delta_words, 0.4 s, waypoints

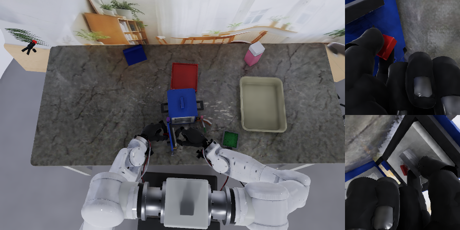R 14 1199 313, -97 18 -14, 14 -2 -99, 8, tips -1 -135 206, 3 -143 191, -25 -123 111, 3 -113 108, 6 -116 93. L -32 1213 336, 95 30 1, -13 40 91, 7, tips 26 146 191, 31 156 179, -4 137 98, 19 125 96, 23 129 78. Camera 1277, 0 94 34, 100 0 0

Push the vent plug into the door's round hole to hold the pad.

R right 0 close 8t499500500i500500500 L left 1 away 2 tipnear 20 tipright 4 close 7t500500500i500500500m500500500l500500500
